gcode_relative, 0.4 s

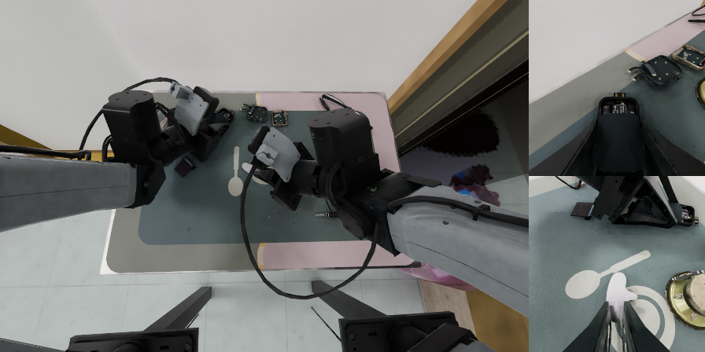R 309 6 37, 33 68 -65, 89 -46 -2, 13. L 436 95 13, 65 -59 -48, -67 -74 1, 37. Camera 171 20 453, 30 -5 -95, -5 -100 4

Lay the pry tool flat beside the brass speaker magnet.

T1 G91 G1 X-11.3 Y-1.4 Z-14.2 A0.0 B0.2 C0.0 S7.4
T2 G91 G1 X0.8 Y-0.6 Z-0.6 A0.0 B0.0 C0.0 S32.1
